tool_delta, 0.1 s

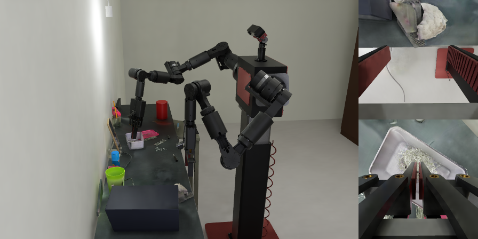R -265 780 1852, -15 98 -15, -73 0 69, 3. L 42 718 1316, -1 100 -2, -9 2 100, 86. Camera 839, 0 34 94, 100 0 0

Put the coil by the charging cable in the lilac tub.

R497500512500500499497 L500500500500500500500
